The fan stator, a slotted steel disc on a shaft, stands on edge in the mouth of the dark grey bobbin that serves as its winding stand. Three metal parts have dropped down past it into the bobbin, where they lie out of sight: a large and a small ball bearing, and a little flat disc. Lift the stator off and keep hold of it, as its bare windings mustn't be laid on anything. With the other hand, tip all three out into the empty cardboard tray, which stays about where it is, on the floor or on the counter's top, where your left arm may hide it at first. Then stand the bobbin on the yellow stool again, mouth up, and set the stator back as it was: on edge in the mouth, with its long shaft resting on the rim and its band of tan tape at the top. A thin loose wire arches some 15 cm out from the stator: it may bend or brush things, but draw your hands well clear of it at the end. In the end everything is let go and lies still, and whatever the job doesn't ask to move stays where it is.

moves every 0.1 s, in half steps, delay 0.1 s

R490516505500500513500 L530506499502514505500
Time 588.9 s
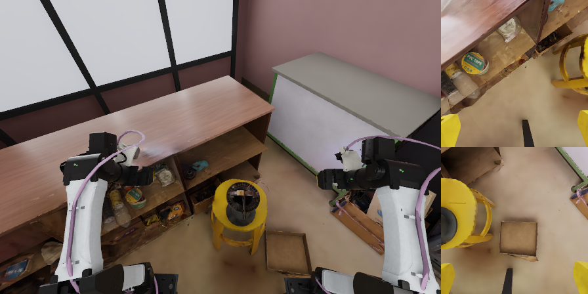C547 R601642339502588548600499497094 L424642344501588548600500497095

R477532510497502525500 L558514499503526508500
R474536512498500529500 L563514496503528510500
R468536516497502535500 L567508493507530511491
R467536520500502540500 L566506495510532512491
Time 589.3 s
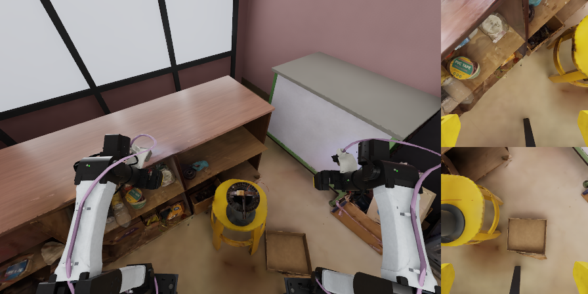C547 R598647339494589546600507498094 L433645344505588547599502485093

R468534518499502536500 L558506494510530512494
R465538519500502539500 L562508495510532512494
R462536522502502541500 L565508497510534514494
R467530520501502537500 L558506499510530512500
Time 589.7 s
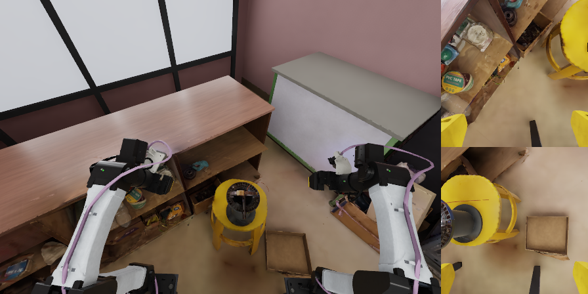C547 R594654341481588544597523496094 L444647343509587548594508468082

R464530521500502540494 L563506498510532512495
R462532522501502543494 L565508499512532513495
R466532517500502539500 L554506499510528512500
R465534519500502540500 L563508498510532512495
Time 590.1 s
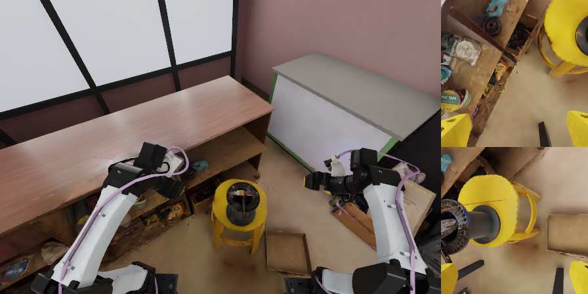C547 R590660343467584543592539494089 L456650342513587548586514451077

R462530522501502543500 L566510501510534514495
R467526520500502539500 L555512502508528514500
R465530519500502540500 L566518501506532513494
R464530521501502543500 L567520504507534515494
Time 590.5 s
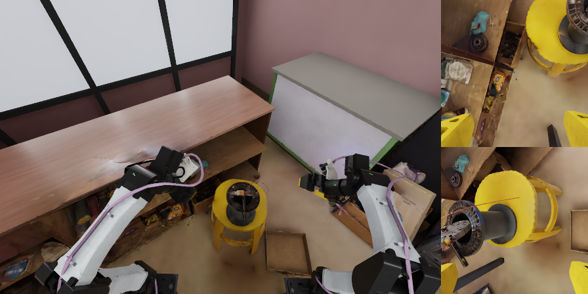C547 R585667346452577542583556492089 L468651341518586548574521436070

R468526518500502539500 L559518503506530513500
R467528520499502542495 L568520502506534513495
R464526521501502543495 L570520503508534514495
R468522518502502539500 L561516502508530514500
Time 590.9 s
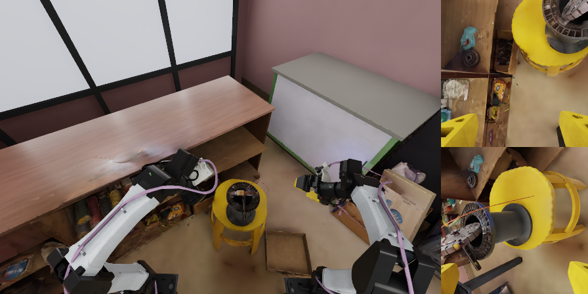C547 R581673348440569541572569489085 L479655341522586546560526424063

R468526518501502543500 L568516502508534514495
R464524521502502546500 L571514503510536514495
R468520518502500541500 L564506505509532510500
R465522519502500541500 L573502506511536511495
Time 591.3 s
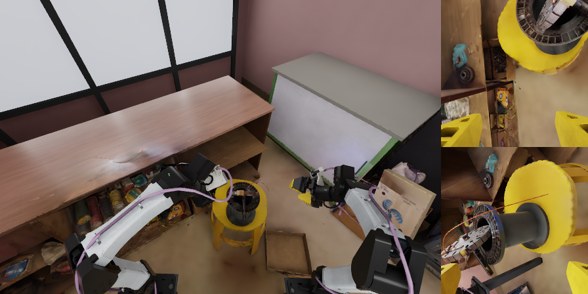C547 R577679349431560541560579487085 L489659340523587543545530416059

R464520521503500544500 L576500507512538509495
R468518518502500539500 L568498506510534508500
R466520517500500540500 L574502502510536508500
R463514518502500539500 L570502503510534508500
